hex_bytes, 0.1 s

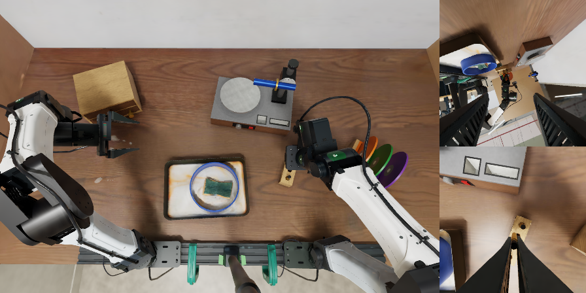R 227 691 219, -2 92 38, 100 2 1, 10. L -233 596 243, 84 51 18, 1 -35 94, 69. Camera 786, 0 94 34, 100 0 0

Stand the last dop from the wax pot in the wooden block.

8008008007FE80A7FBFFF800800800800800800441
